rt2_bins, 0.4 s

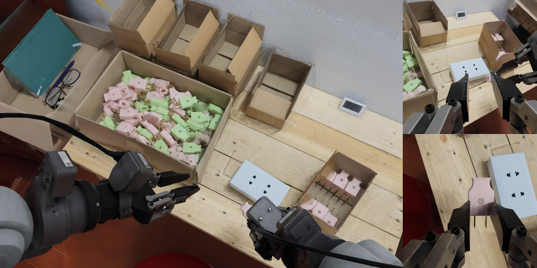R 517 -9 94, 30 43 -85, 93 -33 15, 24. L 485 110 219, 64 -51 -57, -45 -85 26, 24. Camera 318 3 837, 38 19 -91, 45 -89 0

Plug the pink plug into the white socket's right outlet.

0 149 118 154 174 94 114 255 157 91 121 113 167 89 195
